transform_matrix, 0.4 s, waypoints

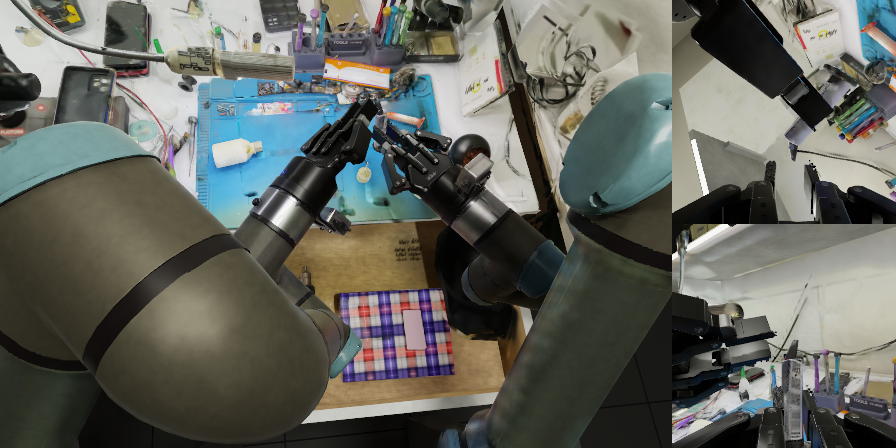R 540 -103 165, 79 61 -6, 60 -79 -11, 17. L 548 -62 217, 77 -63 6, 44 47 -77, 26. Camera 193 42 776, 32 -9 -94, -9 -99 6
right matrix: 0.111 0.600 0.793 0.540 -0.053 -0.793 0.607 -0.103 0.992 -0.109 -0.056 0.165; gripper: 0.017
left matrix: -0.455 0.441 0.773 0.548 -0.618 0.469 -0.631 -0.062 -0.641 -0.765 0.059 0.217; gripper: 0.026

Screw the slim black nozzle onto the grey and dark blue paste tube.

right gripper: 0.000
left matrix: -0.715 0.127 0.687 0.546 -0.495 0.602 -0.627 -0.054 -0.493 -0.788 -0.368 0.225
